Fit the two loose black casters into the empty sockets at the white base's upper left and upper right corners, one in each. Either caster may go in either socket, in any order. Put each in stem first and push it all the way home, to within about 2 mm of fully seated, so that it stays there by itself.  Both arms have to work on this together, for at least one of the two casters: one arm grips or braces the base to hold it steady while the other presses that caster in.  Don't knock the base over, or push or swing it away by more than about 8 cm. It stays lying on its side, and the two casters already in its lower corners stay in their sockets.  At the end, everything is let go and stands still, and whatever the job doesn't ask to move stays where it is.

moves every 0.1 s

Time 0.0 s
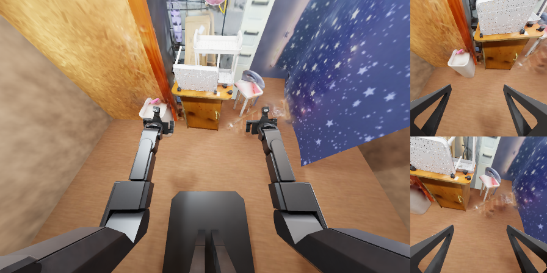C561 R571630349508552585599486499099e578608231 L438630349491554584599516500099e432607231

R502501494499499500487 L504500495501501500495 B500500498
R506503487497499501487 L506501488500501499495
R512503475495498501477 L513501478501502498490
R520505465493498500485 L520502469502503497494
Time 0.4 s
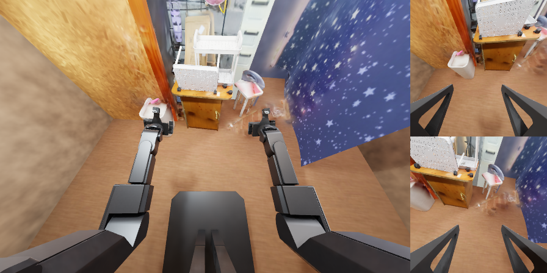C561 R572631344505556583599488503074e580607228 L440629345493552585599515499089e432608228

R523503465493499499492 L522505468501503497500
R521501467494498500487 L524502469501503497494
R518499466494497501487 L524497469503504497494
R522501462493497500492 L527498465503504497500
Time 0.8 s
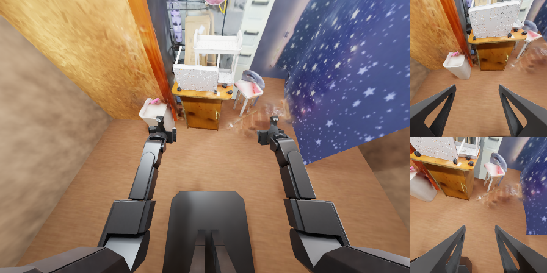C561 R578633332500564577599491507055e587605218 L448629335498549587599512495081e435608217

R517501475496499500500 L517502474500502498500
R515500476496499499495 L518500475501503498494
R514500470494497501495 L520496473503503498493
R521502460492497500500 L525499463502504497500
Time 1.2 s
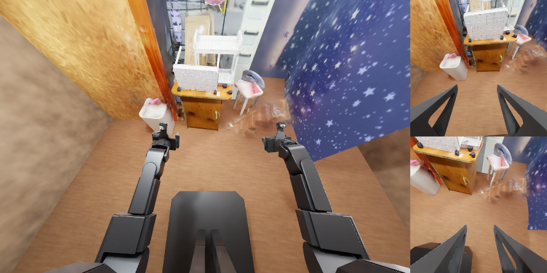C561 R582634321496570571599494511050e592602210 L455628326503545589599510491075e437608208

R519502473495499498500 L519504472500503497500
R514499477496498500500 L516500475501502498500
R513500471494497501500 L519497473503503498500
R523502461492497499500 L527499463502504497500
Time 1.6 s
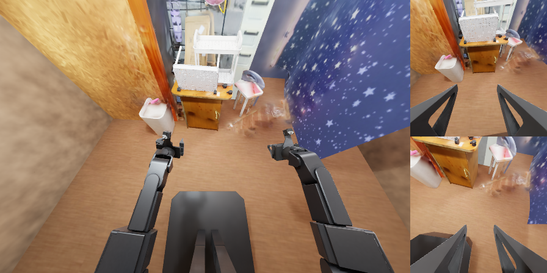C561 R587636311493575566599497514050e597598202 L462627317508542591599508487075e439606199

R516502473495498499500 L518505471499502498500
R513500478496498499500 L516500475500502498500
R511499474495497501500 L519495474503503498500
R518501465493497500500 L525497464503504497500
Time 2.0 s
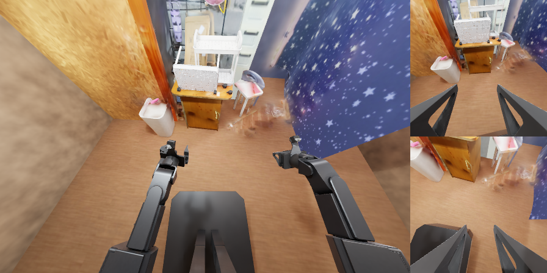C561 R592637301490579560598500518050e602593195 L469627308513538592598506483075e441604190

R515501476495498499500 L518504471499502498500
R509499487497499499500 L516501474499502498500
R505498491 L518495474503503497500
R507498489498499499500 L523497467502503497500
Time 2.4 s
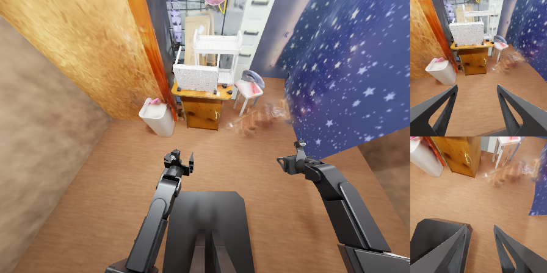C561 R595638296489581557598500518050e604590191 L476626299518535592598504480075e442601182

R506499490497499499500 L516504472
R504497495 L514500479500502498500e498492486
R502496497 L512496483502502498500e495493489
R502497497 L513500479500503499500
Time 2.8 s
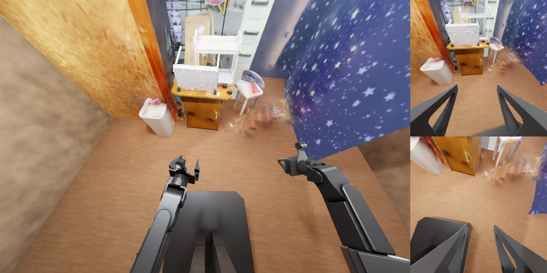C561 R595638295489582556598500519050e605589191 L483626292521533592597500478075e444598177

R502497497 L508503479499502500500
R502498497 L505501484
R502498498 L505500487500501500500
L503500490
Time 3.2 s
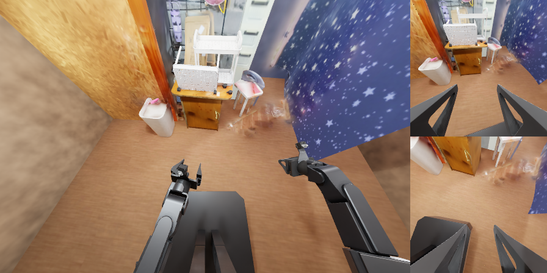C561 R596637295489582556598500519050e605589190 L485626288523532592597500476075e444596174

L503501490
L503501489500501500500e493496495
L505500488e493495494
L505502487
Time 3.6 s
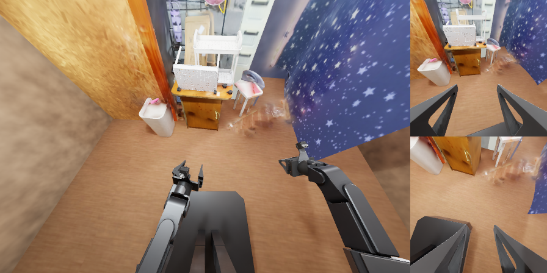C561 R596637294489582556598500519050e605589190 L487625286523531592597500476075e443596173

L501502489
L500502491
L499501494
L499501495
L499501494
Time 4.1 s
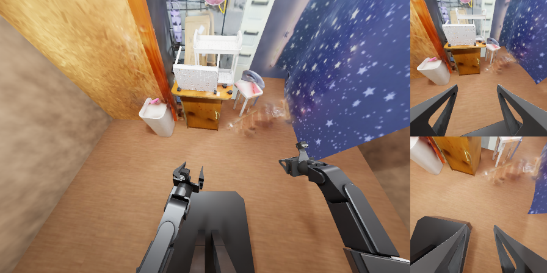C561 R596637294489582556598500519050e605589190 L487626285523531592597499476075e443595172

L499501495
L499500497
hold
hold
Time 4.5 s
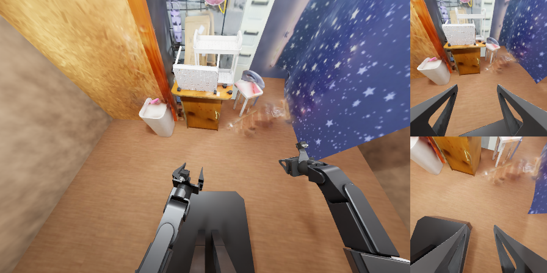C561 R596637294489582556598500519050e605589190 L487626284523532592597500475075e443595172

B505501500
B510503500
B514504499
B518505499
B519506499
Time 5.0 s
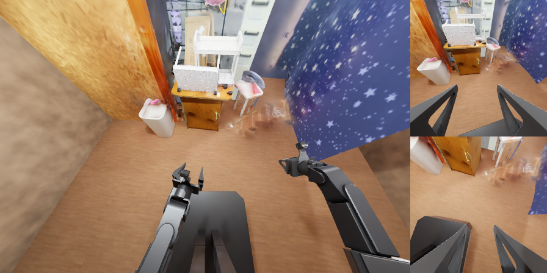C560 R596636291490583555598500519050e605587187 L487624281524532592597500475075e442593169

B520507499
B520507499
B520507499
B520507499
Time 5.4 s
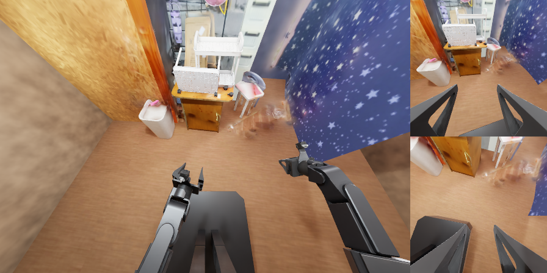C560 R598636294490583556598500518050e606588190 L489625285525532592597500474075e443594173

B520507499
B520506499
B520506499
B520506499
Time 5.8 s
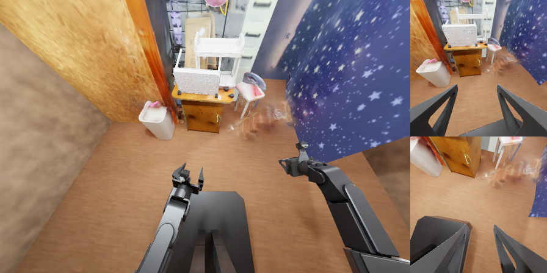C560 R598637296490583555598500518050e607588191 L489625286524532592597500474075e444594175

B519507499
B519507499
B519507499
B520507499
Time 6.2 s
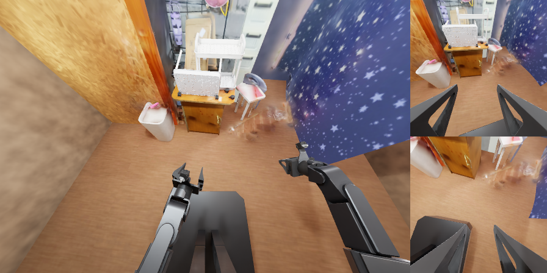C560 R593639298490583555598500519050e602590193 L484627288524532592597500475075e439596176

B520507499
B520507499
B520507499
B520507499
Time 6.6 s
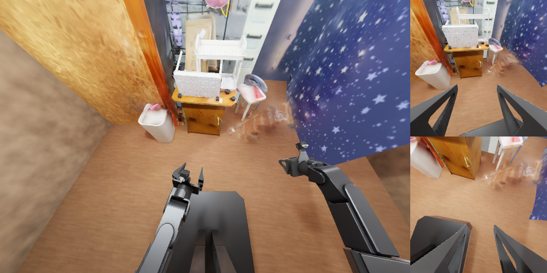C560 R600641295490583556598500518050e609592191 L491629286525532592597500474075e446598174

B520506499
B520506499
B519506499
B519507499
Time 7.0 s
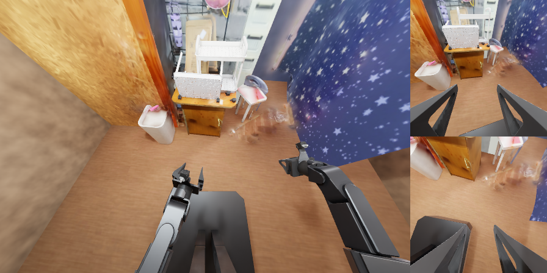C560 R598637295490583555598500518050e607588191 L489626286524532592597500475075e444595174

B519507499
B520507499
B520507499
B520507499
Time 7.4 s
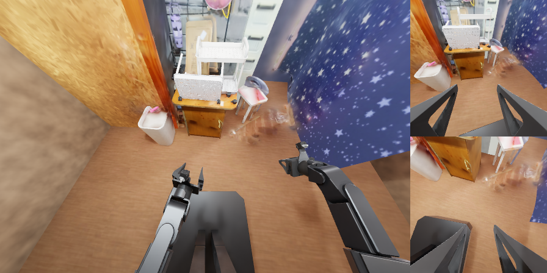C560 R597635295491583556599500516050e604586190 L488623287526532591596500472075e440592176

B520507498
B520507498
B520507499
B520506499
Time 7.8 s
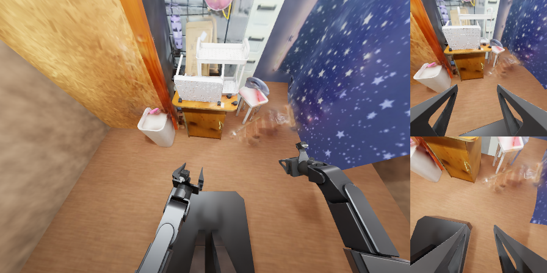C561 R598639291489583555598500519050e607590186 L489627280524532592597500475075e445596168

B520506499
B519506499
B519507499
B519507499
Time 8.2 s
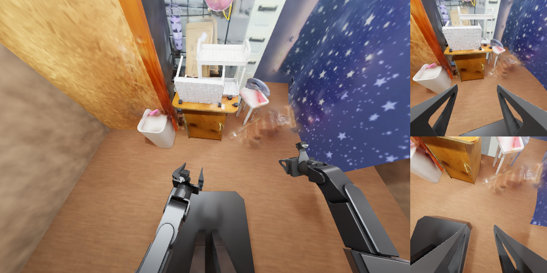C560 R597636296490583555598500518050e606587192 L488625286524532592597500475075e443594174

B520507499
B520507499
B520507499
B520507499
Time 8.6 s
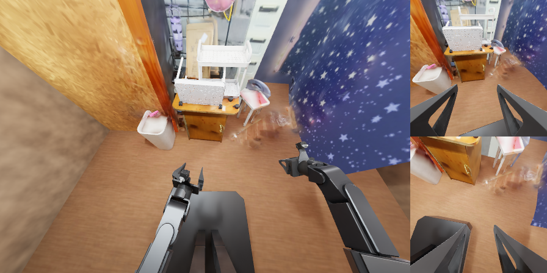C560 R593637295491583556599500517050e600588190 L484625287526532591596500473075e437594175

B520507499
B520507499
B520507499
B520506499
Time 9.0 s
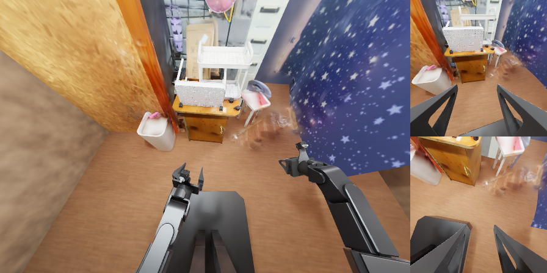C560 R596638292490583556599500517050e603589188 L487626284525532591596500473074e440595172

B519506499
B519506499
B519507499
B520507499
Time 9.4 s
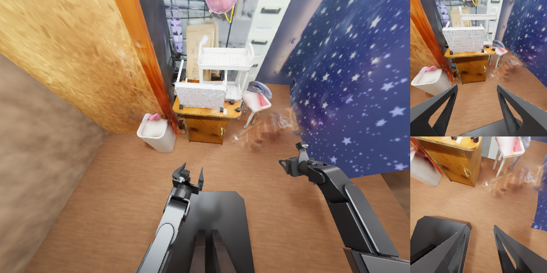C560 R600640296490583555598500518050e609592192 L491629286524532592597500474074e446598175

B520507499
B520507499
B520507499
B520507499
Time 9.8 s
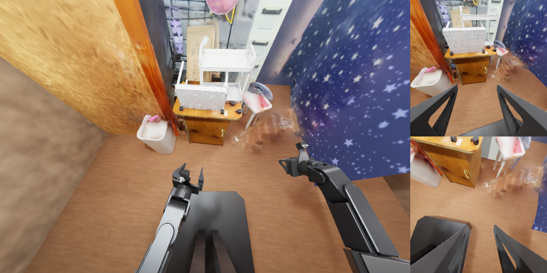C560 R596637297490583555598500518050e604589192 L487626287524532592597500474074e441595175

B520507499
B520507498
B520506499
B519506499
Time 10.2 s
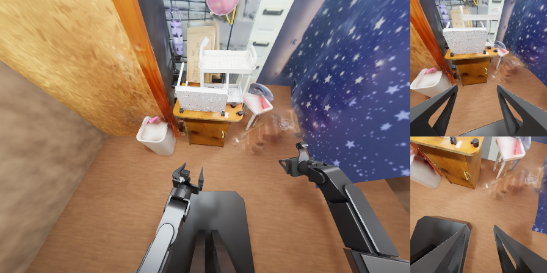C559 R599636298490583555598500519050e608588193 L490625288524532592597500475074e445594176

B519506499
B519507499
B519507499
B520507499
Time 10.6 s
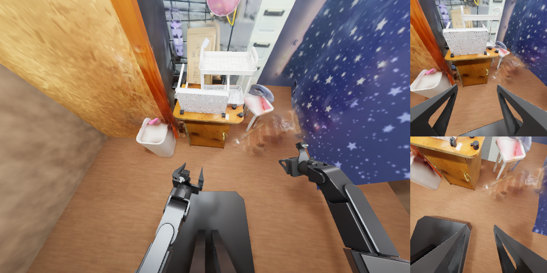C560 R597637296490583555598500518050e605588192 L487626287524532592597500474074e442595175

B520507499
B520507499
B520507499
B520507499
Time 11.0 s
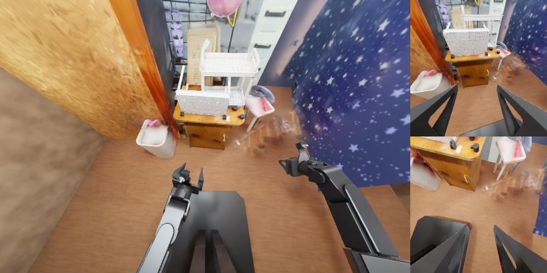C560 R594635294489583555598500519050e604587189 L485624283523532592597500475074e441593170

B520507499
B520506498
B520506499
B520506499
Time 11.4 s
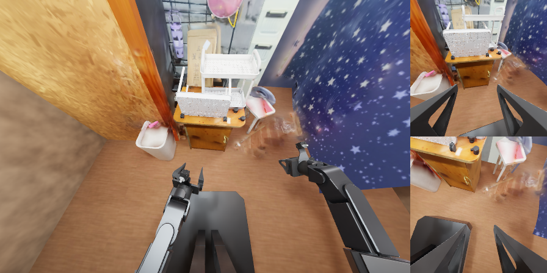C560 R597636296491583556599500517050e604587192 L488624288526532591596500473074e441593177

B519507499
B519507499
B519507499
B520507499
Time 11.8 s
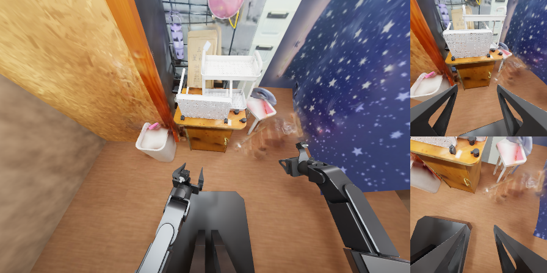C561 R597639293490583555598500518050e606591188 L488628283524532592597500474074e443597171

B520507499
B520507499
B520507499
B520507498
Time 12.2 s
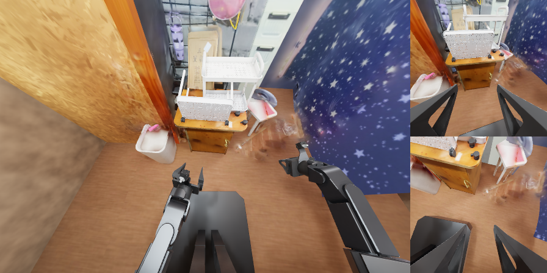C560 R598639293490583555598500519050e608590189 L489628283524532592597500475074e445597170

B520507498
B520506499
B519506499
B519506499
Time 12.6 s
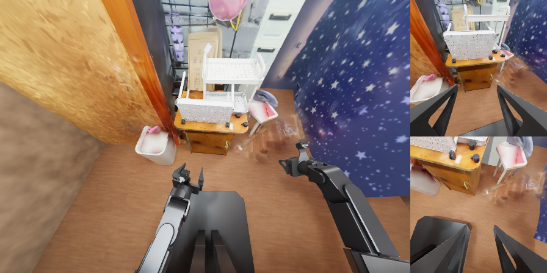C560 R594636295490583556598500518050e603588191 L485625286525532592597500474074e440594174

B519507499
B520507499
B520507499
B520507499
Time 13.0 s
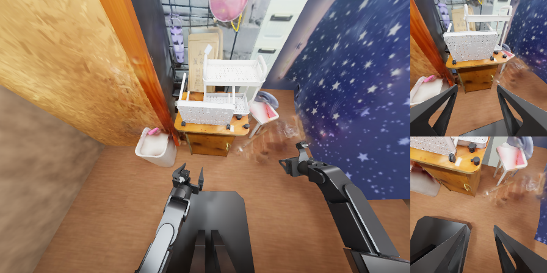C560 R594638298490583555598500518050e602589194 L485627289524532592597500474074e440595177

B520507499
B520507499
B520507499
B520507499
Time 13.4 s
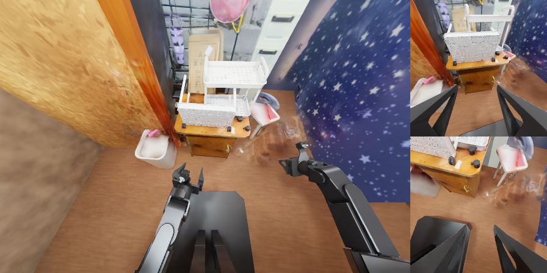C560 R595636296489583555598500519050e604588192 L486625285524532592597500475074e442594173

B520507499
B519507499
B519506499
B519506499
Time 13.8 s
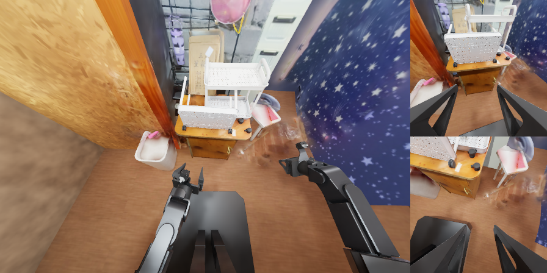C560 R596636297490583555598500519050e605587192 L487624287524532592597500475074e442593174

B519506499
B520507499
B520507499
B520507499
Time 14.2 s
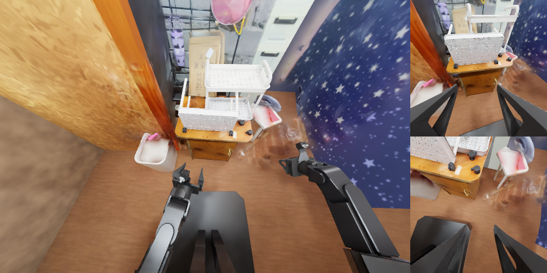C560 R595637297489583555598500519050e605588193 L486626287523532592597500475074e442594174

B520507499
B520507499
B520507499
B520507499
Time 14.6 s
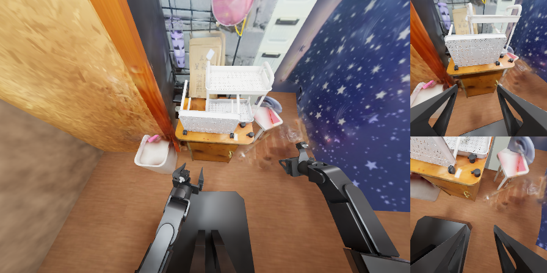C560 R597635298489583555598500520050e607587194 L488624287523532592597500476074e444593175

B520507498
B519507499
B519507499
B519506499
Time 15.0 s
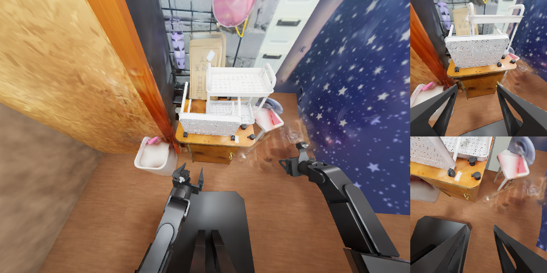C560 R597637298490583555598500519050e606588193 L488625288524532592597500475074e443594176

B520506499
B520506499
B520507499
B520507499
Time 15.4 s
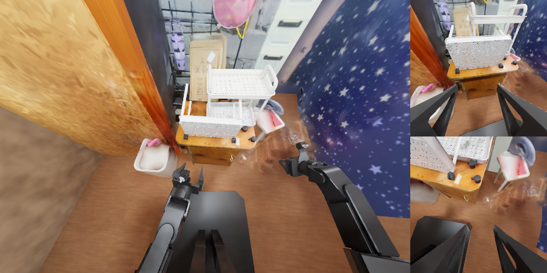C560 R593638294490583556598500518050e602589190 L484627285525532592597500474074e439596173

B520507499
B520507498
B520507498
B519507499
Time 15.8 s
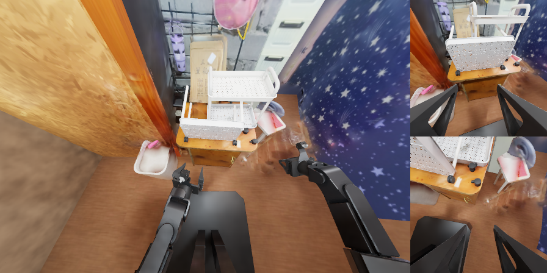C559 R596635296490583555598500519050e605586192 L487623286524532592597500475074e442592174

B519507499
B519507499
B519506499
B520506499
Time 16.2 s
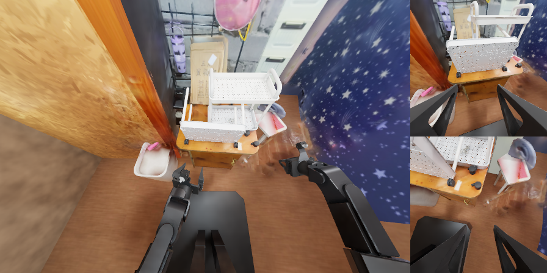C560 R596637295491583556599500517050e604588191 L487625287525532591596500473074e441594176

B520506499
B520507499
B520507499
B520507499
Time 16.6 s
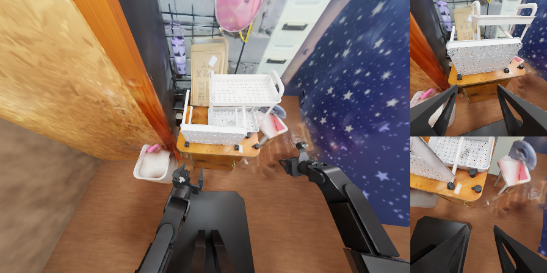C560 R597635296489583555598500519050e606586192 L488624285523532592597500475074e444593173

B520507499
B520507499
B519507499
B519507499
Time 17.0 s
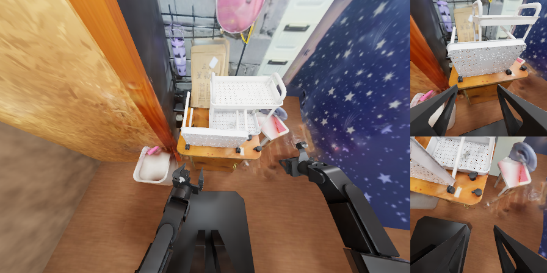C560 R594642294490583555598500519050e603593190 L485630284524532592597500475074e440599171

B519507499
B519507499
B520507499
B520507499
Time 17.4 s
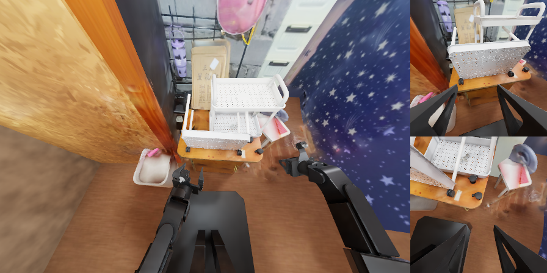C560 R596637295490583555598500518050e605589190 L487626285524532592597500475074e442595173

B520506499
B520506499
B520506499
B520507499
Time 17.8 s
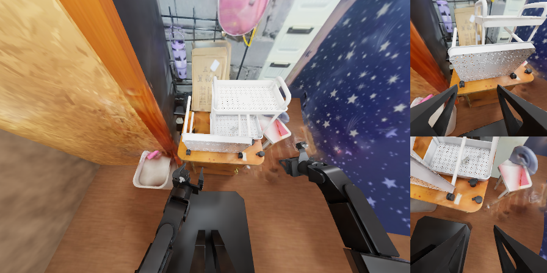C559 R599634296491583556599500517050e606585192 L490622289526532591596500473074e443591177

B520507499
B520507499
B519507499
B519507499
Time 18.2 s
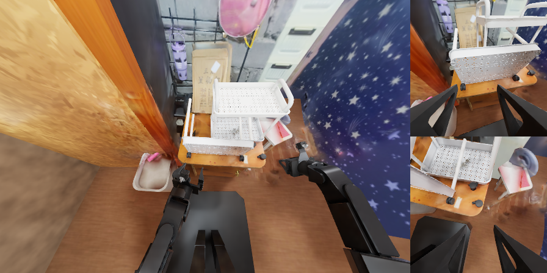C559 R593634295490583555598500518050e602585191 L484623285524532592597500475074e439592173

B519507499
B519507499
B515505499
B510504499
